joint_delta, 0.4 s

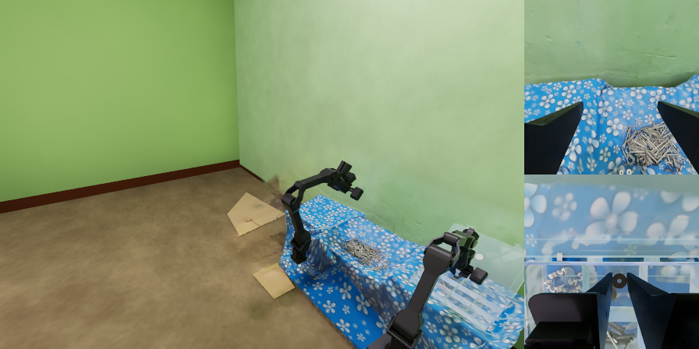R joints 7 116 92 -43 2 6, 474 -232 87, 39 0 -92, 1 -100 0, 16. L joints 1 70 74 -43 0 0, 354 285 294, 78 1 -62, 1 -100 0, 86. Camera -707 -548 917, 47 80 -37, 86 -51 0

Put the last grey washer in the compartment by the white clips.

R500500497503500500508
